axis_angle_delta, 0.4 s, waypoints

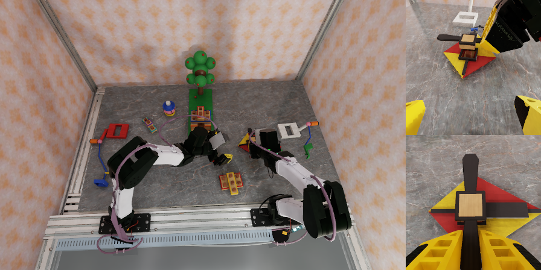R 295 -260 62, 65 7 -76, 11 -99 0, 18. L 289 -122 79, 25 -86 -44, -96 -28 -1, 92. Camera -175 4 956, 52 -3 -85, -5 -100 0

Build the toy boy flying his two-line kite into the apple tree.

right position: 0.0 0.0 -1.2; rotation: 0.12 -0.94 -0.32 0.2; gripper: 0.0
left position: 0.0 0.0 0.0; rotation: -0.39 -0.88 -0.27 0.1; gripper: 9.3
